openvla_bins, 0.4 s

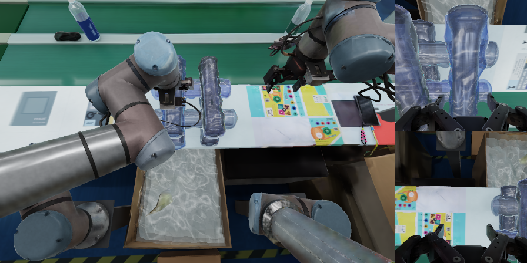R 283 -143 586, -2 36 93, -100 3 -3, 87. L -91 -154 627, -4 -3 100, -100 2 -4, 88. Camera 743, 3 -36 -93

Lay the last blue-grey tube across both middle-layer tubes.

128 128 128 128 128 128 255 129 122 110 128 128 128 255
